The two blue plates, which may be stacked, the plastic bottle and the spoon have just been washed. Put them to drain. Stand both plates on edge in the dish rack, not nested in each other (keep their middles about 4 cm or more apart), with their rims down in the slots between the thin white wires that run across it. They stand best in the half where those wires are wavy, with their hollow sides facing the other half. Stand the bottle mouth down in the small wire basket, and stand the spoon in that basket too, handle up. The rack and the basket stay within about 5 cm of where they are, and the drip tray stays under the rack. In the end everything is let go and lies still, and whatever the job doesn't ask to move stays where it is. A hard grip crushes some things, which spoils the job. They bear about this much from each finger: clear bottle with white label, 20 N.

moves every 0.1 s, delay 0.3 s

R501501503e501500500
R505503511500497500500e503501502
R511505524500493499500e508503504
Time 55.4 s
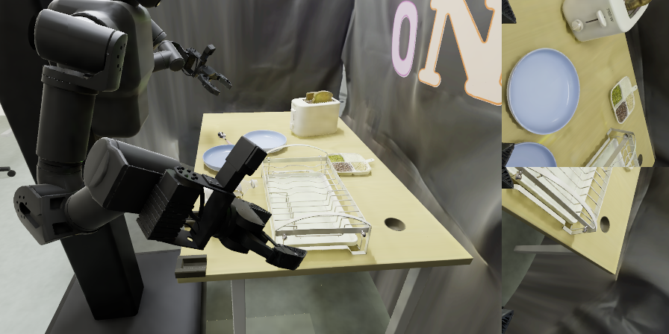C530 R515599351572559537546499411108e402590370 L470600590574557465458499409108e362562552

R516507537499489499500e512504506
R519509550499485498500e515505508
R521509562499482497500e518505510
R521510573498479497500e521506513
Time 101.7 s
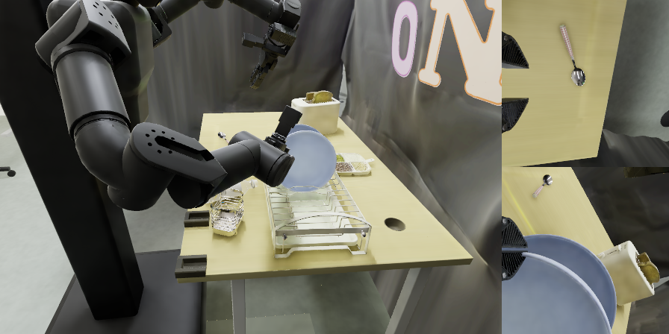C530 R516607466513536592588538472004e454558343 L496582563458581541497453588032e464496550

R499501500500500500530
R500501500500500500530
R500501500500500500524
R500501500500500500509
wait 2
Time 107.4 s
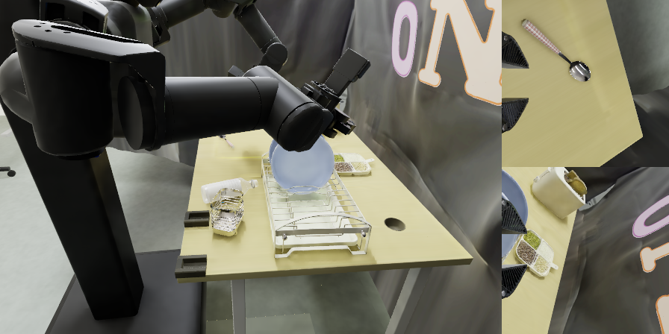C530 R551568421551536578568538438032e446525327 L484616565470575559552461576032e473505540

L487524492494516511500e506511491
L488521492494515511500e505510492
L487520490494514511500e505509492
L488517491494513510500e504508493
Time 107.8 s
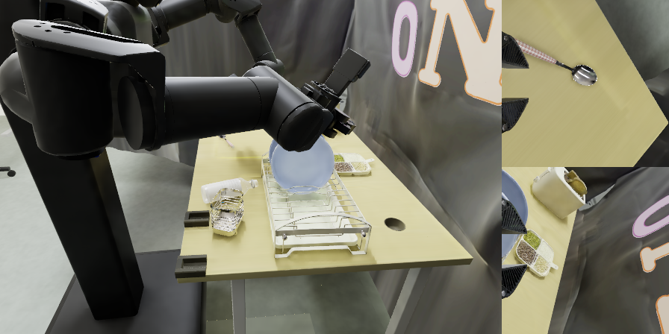C530 R551568421551536578568538438032e446525327 L480626563473576560573476564032e475509536

L488515491495511509500e503507494
L489511493496509508500e503507495
L491509494497508507500e502506495
L493507495498506505500e502505496
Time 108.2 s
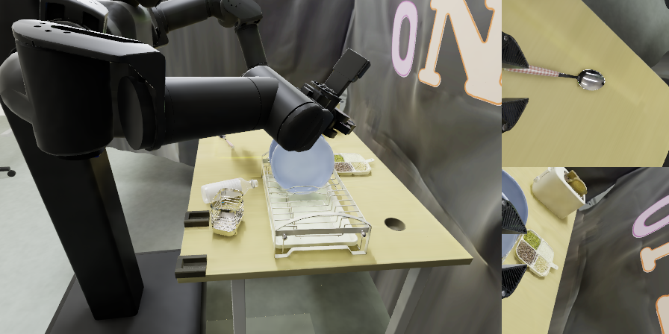C530 R551568421551536578568538438032e446525327 L476632560474577559586491550032e477512533

L495505497498503503500e501503498
L497503498e500502499
hold
hold
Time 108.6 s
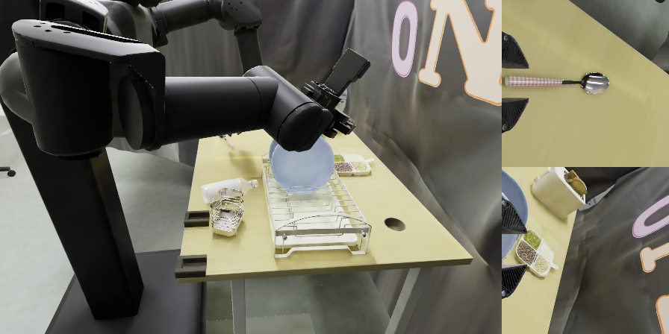C530 R551568421551536578568538438032e446525327 L474635558473577558590499543032e478514531

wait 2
L496512508
L492525516
L488529519
L488526518
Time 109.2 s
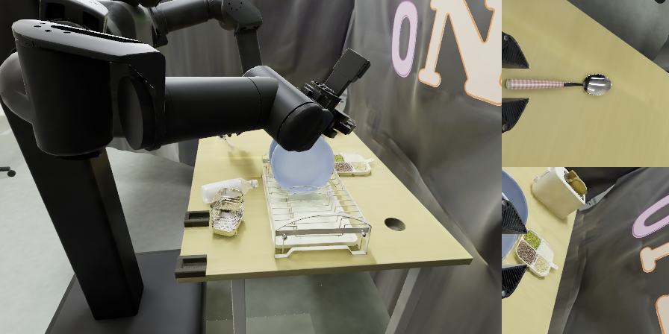C530 R551568421551536578568539438032e446525327 L474637559474577558591499542032e478515532

L490525518e494525514
L490520516e493521513
L491516510
L497509504500500500467
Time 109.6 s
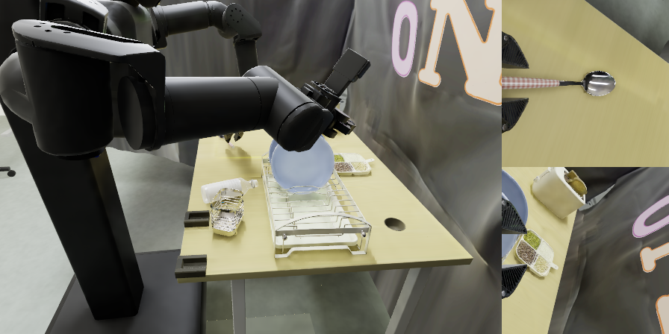C530 R551568421551536578568539438032e446525327 L471647566474577558591499542032e477523535

L498503503501500501467
L499500501500500500477
L500500501500500500488
L499500501500500500488
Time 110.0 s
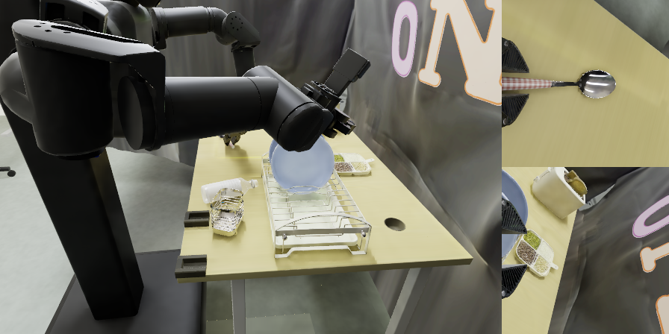C530 R551568421551536578568539438032e446525327 L469651569473577558590500543013e475527537

L500500501500500500488
L500492501
L499484500
L501462500
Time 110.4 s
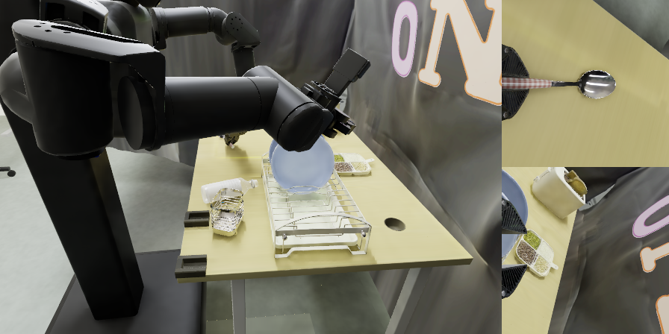C530 R551568421551536578568539438032e446525327 L469651569473577558591500542013e475526537

L501446501
L504462501
L503487500
hold
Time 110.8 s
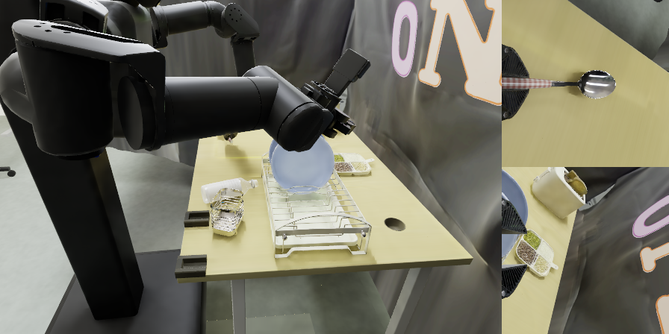C530 R551568421551536578568539438032e446525327 L468638569472576558591501542013e475519539

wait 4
L501488480494501501490
L502476459488503502490
L509470448485505501490
L509470448485505501490
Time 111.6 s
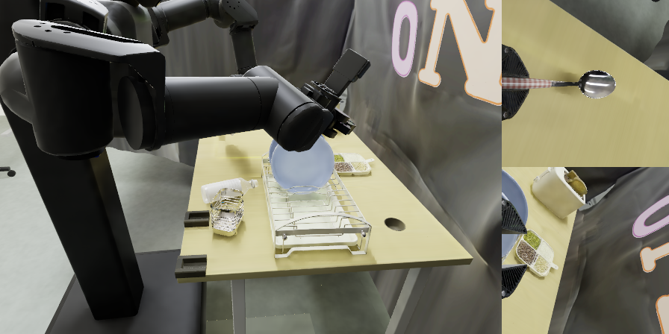C530 R551568421551536578568539438032e446525327 L467634567471578556590503543013e473509541

L509470449485504501490
L509470449485504501490
L509470449485505500490
L508469449486505500490
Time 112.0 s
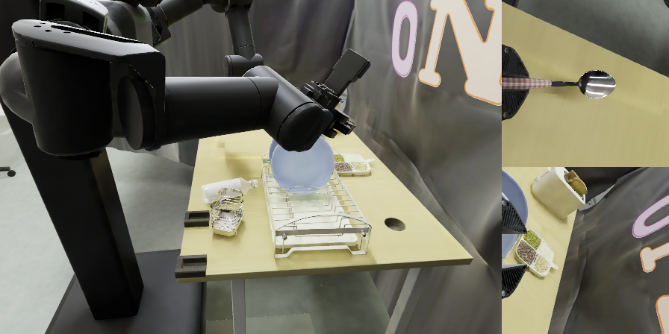C530 R551568421551536578568539438032e446525327 L468622546470587540592515536013e469497542

L508469449486505501490
L508470448485505501490
L507475456487504500490
L506479463489503500490
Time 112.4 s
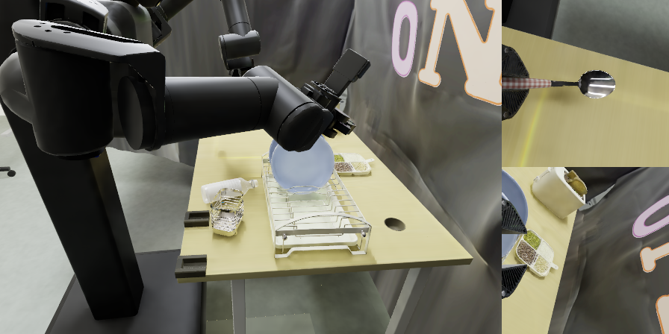C530 R551568421551536578568539438032e446525327 L470610525469592523593524527013e464486542

L505481466490503500490
L505488478494502500490
L504489477494502500490
L504488470492503500490
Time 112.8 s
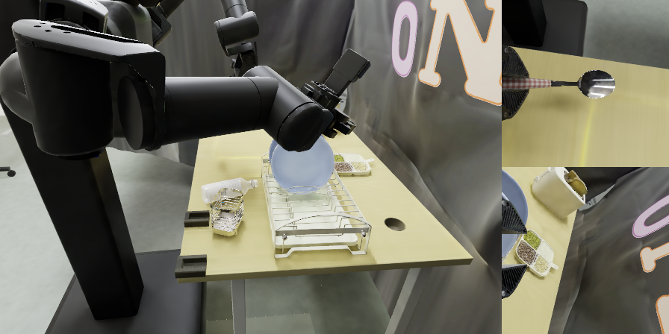C530 R551568421551536578568539438032e446525327 L471601510468594509594530518013e461481543

L505485464490503500490
L504490476494502500490
L504492476494502499490
L504491468491503499490
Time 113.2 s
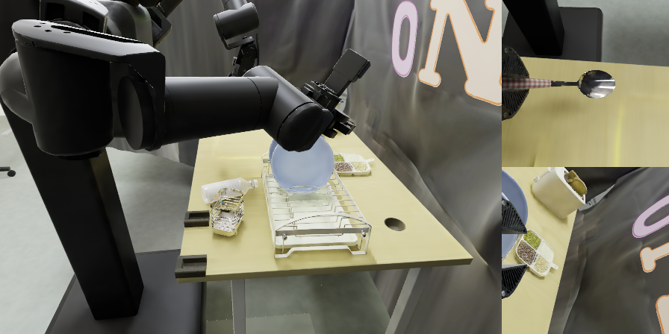C530 R551568421551536578568539438032e446525327 L472596499467594500594533512013e460480542

L504489462490503499490
L503493475493502500490
L503496475493502500490
L503496468492502499490
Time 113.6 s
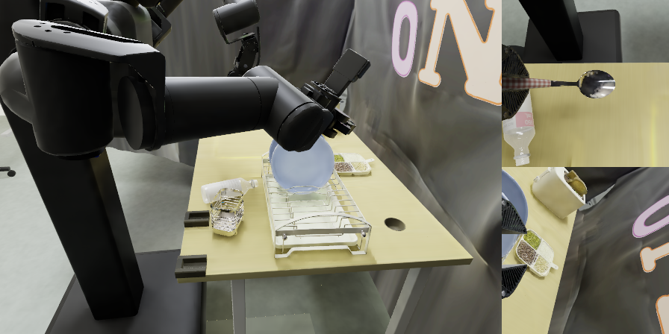C530 R551568421551536578568539438032e446525327 L473593487468594491594533506013e460479541

L503494462490503499490
L502496474494502499490
L502499475494502499490
L503499467492503499490
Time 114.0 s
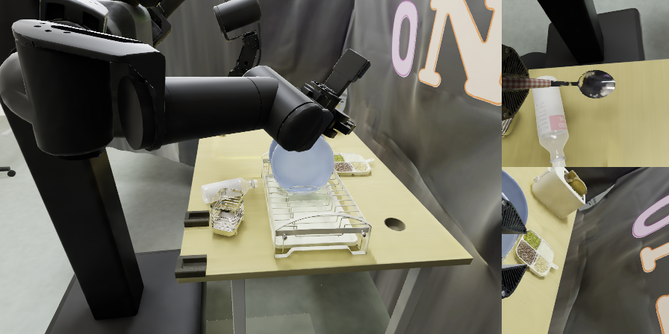C530 R551568421551536578568539438032e446525327 L474590476468593481595532499013e462480540

L503499461490503499490
L502500474494502499490
L501500474494502499490
L502500466491502499490
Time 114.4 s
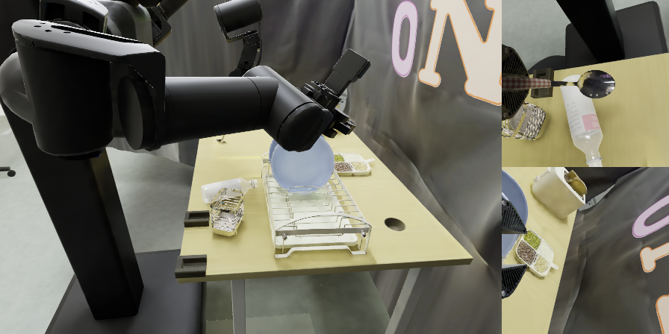C530 R551568421551536578568539438032e446525327 L475590464469591473595531493013e464483538

L502500461490502499490
L501501475494502499490
L501499474494502499490
L503499467492502498490
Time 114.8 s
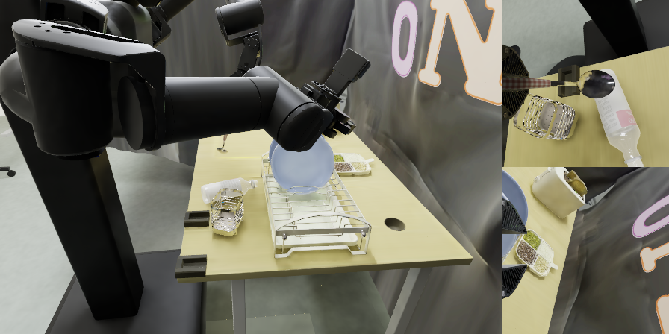C530 R551568421551536578568539438032e446525327 L475590452469588464595528488013e467486536

L502499460490502498490
L501499474493502499490
L501498474494502499490
L502497467492502498490
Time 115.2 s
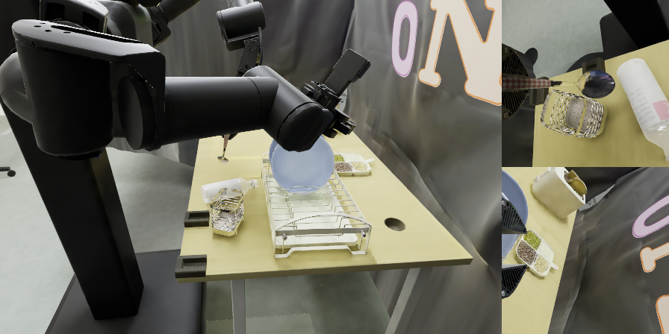C530 R551568421551536578568539438032e446525327 L476589440470585456595525483013e470489533

L501496463491502497490
L501498474494501498490
L501497478495501499490
L502497479494501499490e506514497
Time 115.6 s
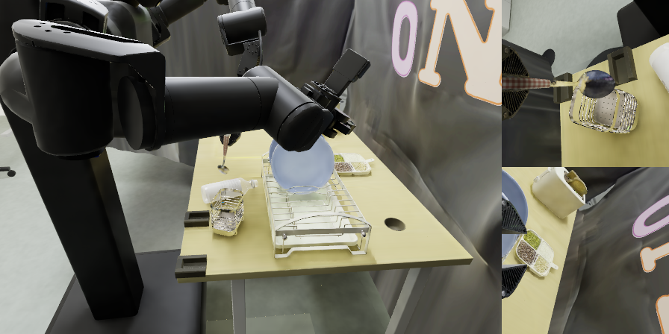C530 R551568421551536578568539438032e446525327 L477588428471581448596520478013e473493529

L501497480495501498490e506515498
L500498483496501499490
L500497486496501499490
L500498489497501499490
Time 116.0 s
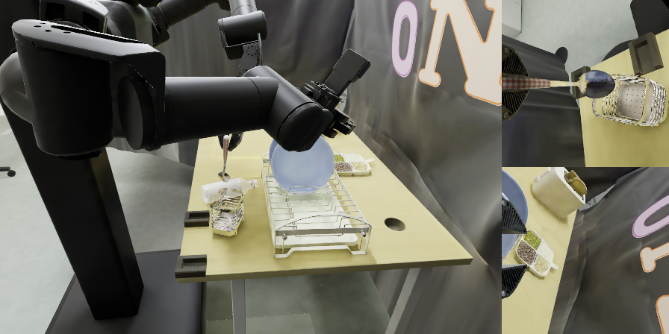C530 R551568421551536578568539438032e446525327 L477588421472578443596517476013e475496527

L500499491
L501499491498500500490
L501498491e503510500
L500498492498500499490
